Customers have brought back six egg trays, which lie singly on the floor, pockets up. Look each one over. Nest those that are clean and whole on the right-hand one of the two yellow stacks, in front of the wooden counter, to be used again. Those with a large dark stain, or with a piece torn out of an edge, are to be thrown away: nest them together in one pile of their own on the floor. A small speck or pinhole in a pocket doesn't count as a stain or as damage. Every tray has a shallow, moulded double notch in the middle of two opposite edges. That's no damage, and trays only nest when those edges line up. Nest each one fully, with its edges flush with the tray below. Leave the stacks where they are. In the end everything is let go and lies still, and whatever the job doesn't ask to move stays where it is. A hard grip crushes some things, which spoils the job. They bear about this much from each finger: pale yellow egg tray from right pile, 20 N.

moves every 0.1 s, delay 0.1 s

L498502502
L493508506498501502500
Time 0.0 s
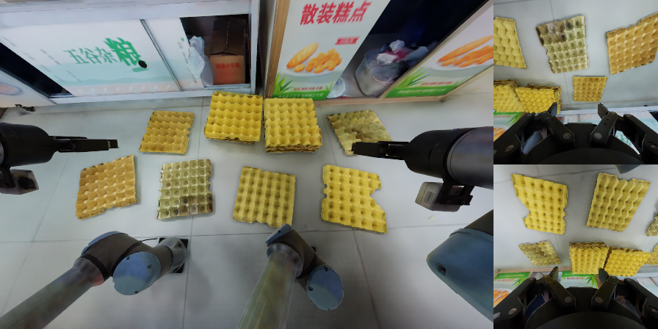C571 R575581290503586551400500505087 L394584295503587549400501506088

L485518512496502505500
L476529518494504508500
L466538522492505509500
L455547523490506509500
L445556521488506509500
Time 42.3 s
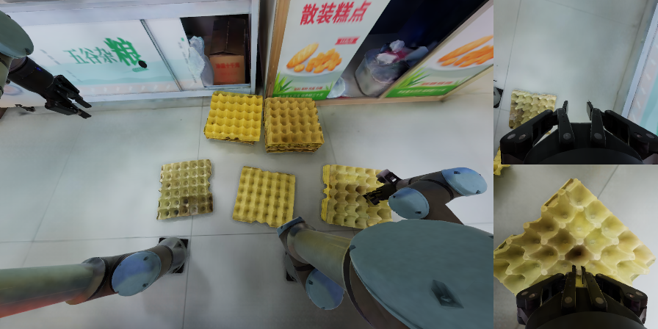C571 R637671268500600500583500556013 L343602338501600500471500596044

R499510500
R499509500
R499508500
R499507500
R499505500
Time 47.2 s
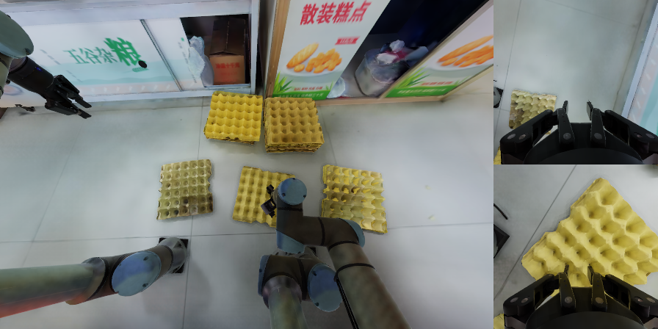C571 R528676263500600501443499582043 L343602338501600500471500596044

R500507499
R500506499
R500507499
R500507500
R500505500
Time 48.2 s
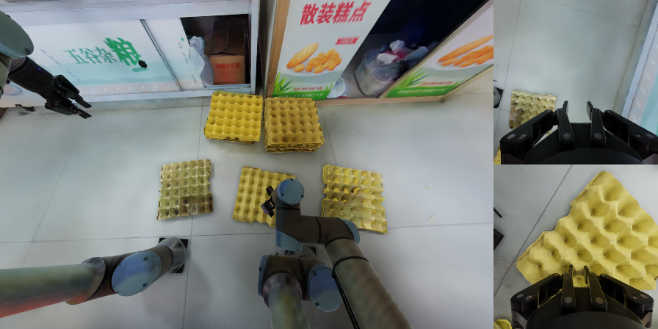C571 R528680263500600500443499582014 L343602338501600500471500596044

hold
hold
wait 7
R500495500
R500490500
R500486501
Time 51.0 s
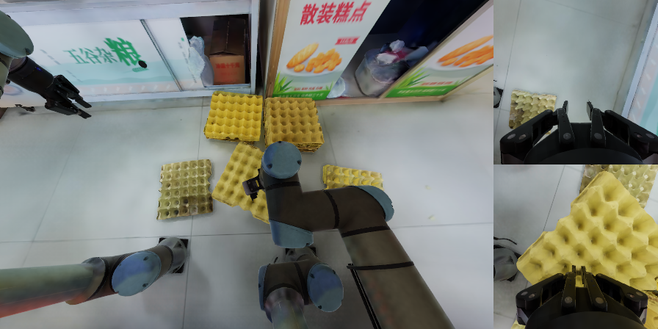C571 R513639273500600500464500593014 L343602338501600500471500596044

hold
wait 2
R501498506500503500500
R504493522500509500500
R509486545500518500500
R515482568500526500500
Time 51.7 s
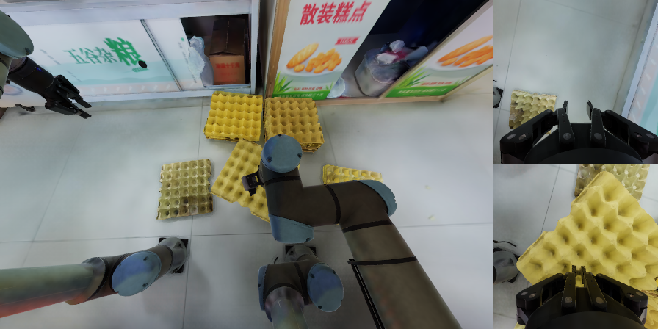C571 R514637280500600500473500596014 L343602338501600500471500596044

R522481586500533500500
R530484598500537500500
R539490605500540500500
R546498606500541500500
R551505601499540500500
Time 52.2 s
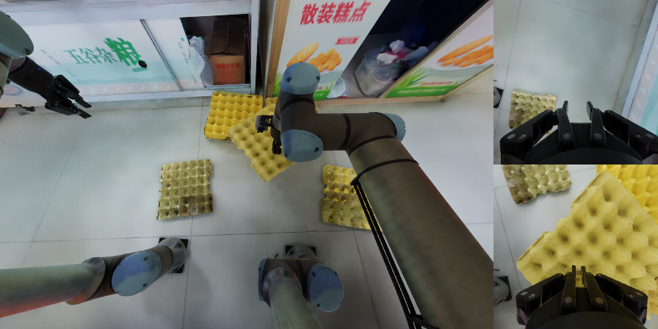C571 R529631323500600501530499595014 L343602338501600500471500596044

R552510590499537500500
R549514575499531500500
R540514557500524500500
R526511535500515500500
R512505514500507500500
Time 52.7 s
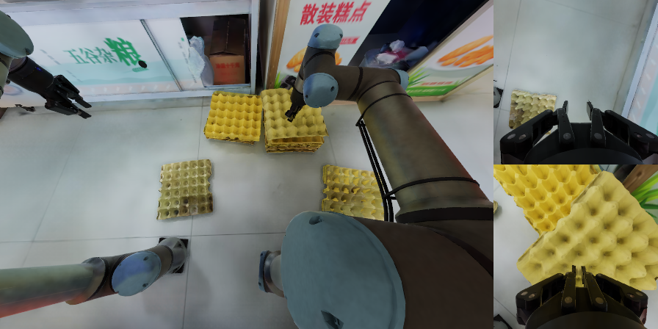C571 R548635355500600500569499573014 L343602338501600500471500596044

R503502503
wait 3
R500504499
R500507499
R500512499
R500513499
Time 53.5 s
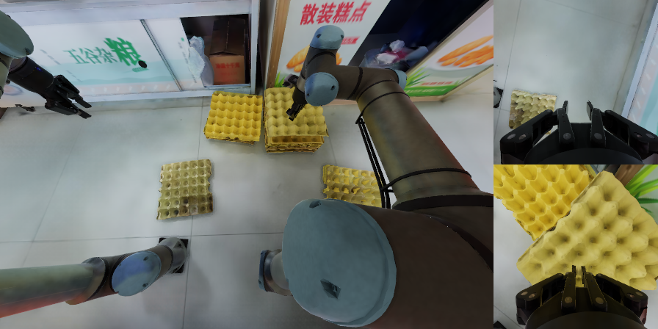C571 R549638356500600501570499571014 L343602338501600500471500596044

R500515499
R500514499
R500515500
R500515500
R500510500
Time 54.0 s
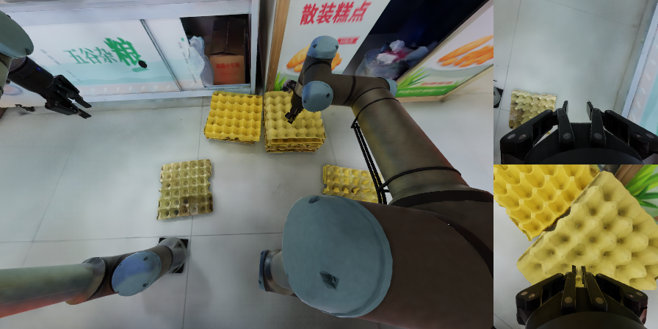C571 R549644356500600501570499571014 L343602338501600500471500596044

R500508499
R500507499
R500507499
R500505499
R500503499499500500530
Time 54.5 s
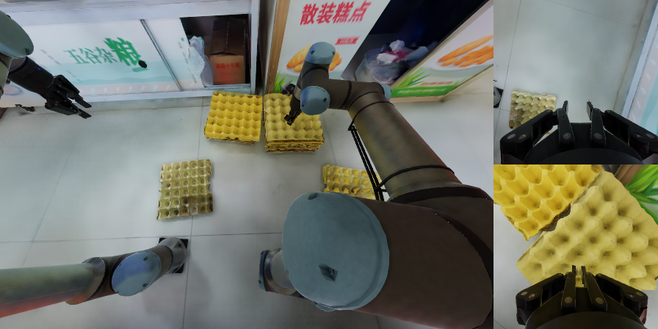C571 R549646356500600501570499571014 L343602338501600500471500596044

R500504499499500500530
R500503500500500500529
R500501500500500500516
R500495499
R500489499
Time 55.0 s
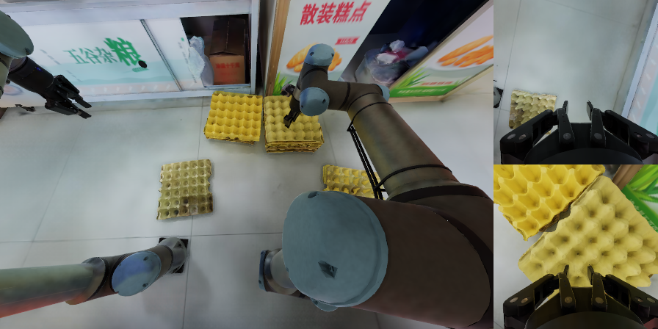C571 R549646355500600500570500571043 L343602338501600500471500596044

R500485500
R500484500
R500483500
R500484500
R500489500
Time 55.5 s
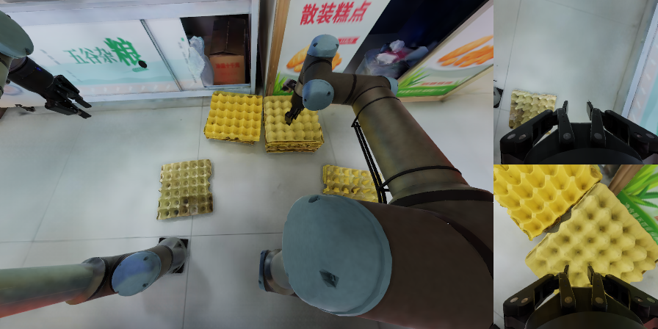C571 R549640355500600500570500571043 L343602338501600500471500596044

R500495500
hold
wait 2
R482500495
R436502479
R383506455
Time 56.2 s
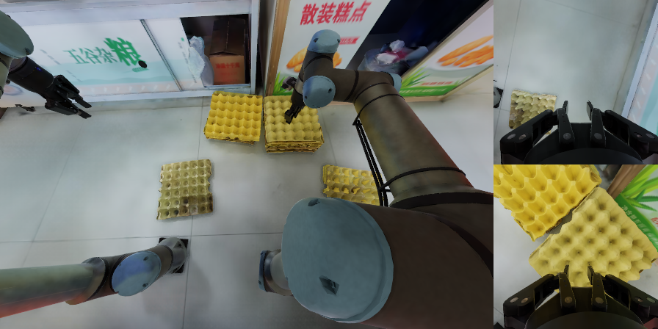C571 R536640351500600500570500571043 L343602338501600500471500596044

R355509433
R404507451
R423507451
R449505463
R456505467
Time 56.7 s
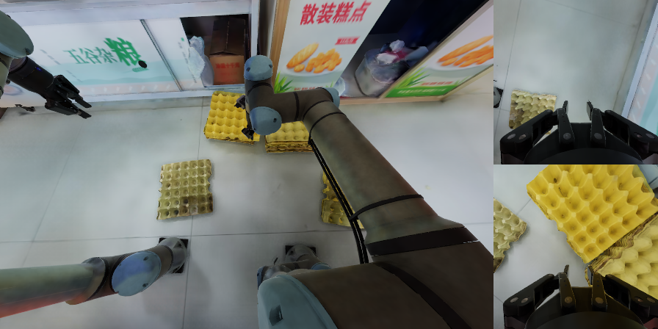C571 R494642328500600500570500571043 L343602338501600500471500596044

R490501491
hold
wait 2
R489505497
R458514490500498500500
R415528476500496500500
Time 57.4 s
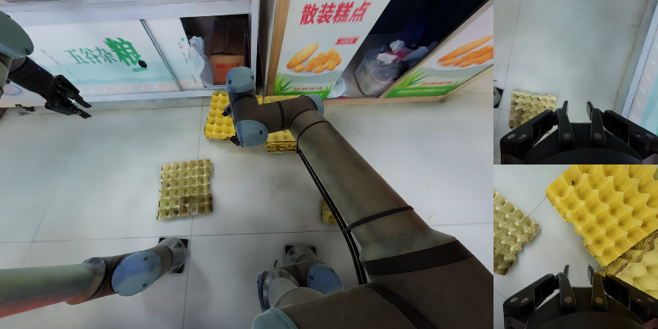C571 R488644326500600500570500572043 L343602338501600500471500596044

R379540456500495500500
R362548435500495500500
R409533452500497500500
R414534442500496500500
R416535433500497500500
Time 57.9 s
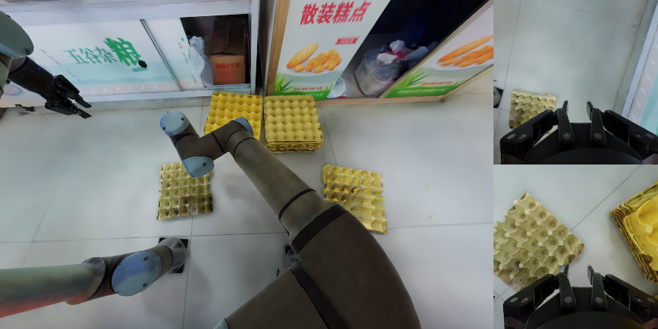C571 R443659306500600500565500576043 L343602338501600500471500596044

R425532438500497500500
R447525450500498500500
R467517465
R472514470
R493504493
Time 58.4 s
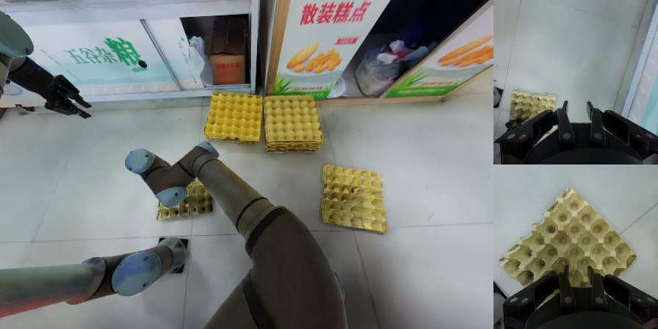C571 R416671282500600500562500578043 L343602338501600500471500596044

hold
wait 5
R500505500
R500510499
R500509499
R500509499
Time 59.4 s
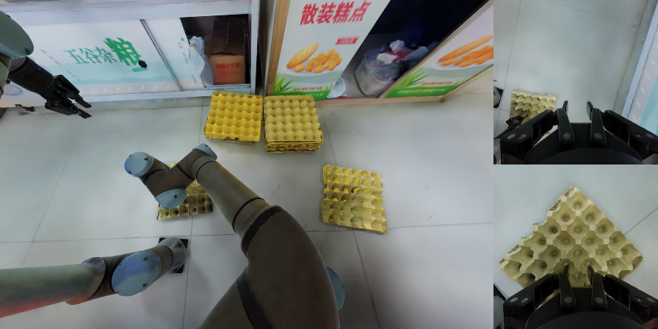C571 R415673282500600500562500578043 L343602338501600500471500596044

R500509499
R500509499
R500508498
R500508499
R500507499
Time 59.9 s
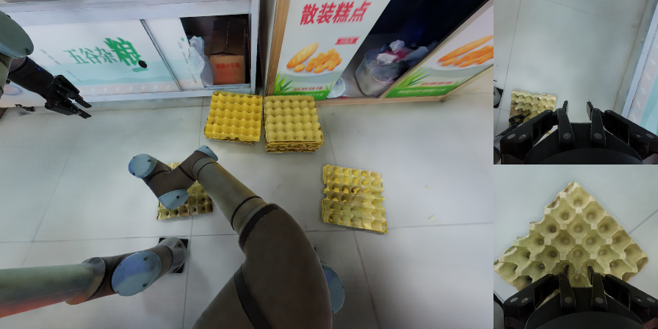C571 R415677282500600501562500578043 L343602338501600500471500596044

R501507499
R501507499
R501507499
R500505500500499500460
R500503499500499500460
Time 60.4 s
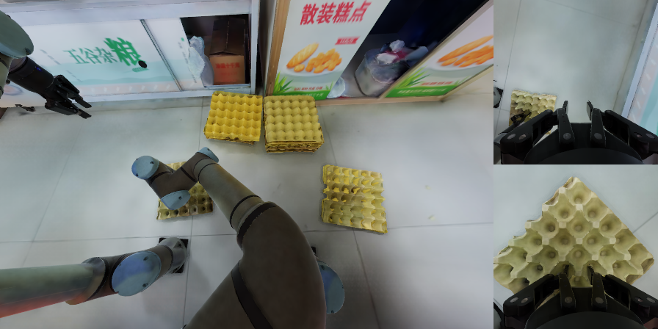C571 R415679282500600501562500578042 L343602338501600500471500596044

R500502499500499500460
R501501499500500500473
R500501499500500500486
R500501499500500500486
R500496499500500499486
